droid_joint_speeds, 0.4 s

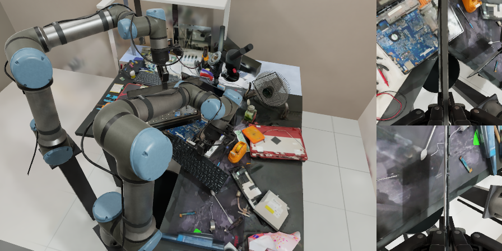R joints -81 -101 -101 -97 97 87, 418 -319 166, -50 3 -87, -86 -17 49, 6. L joints -99 -99 -80 -98 73 15, 487 -12 341, -14 -29 -95, -37 -87 32, 8. Camera -89 -786 1112, 46 50 -73, 73 -68 0

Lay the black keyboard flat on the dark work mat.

[-0.24, -0.46, 0.18, -0.18, -0.03, 0.25, 1.00, -0.19, 0.18, -0.27, 0.40, 0.12, -1.09, 1.00]
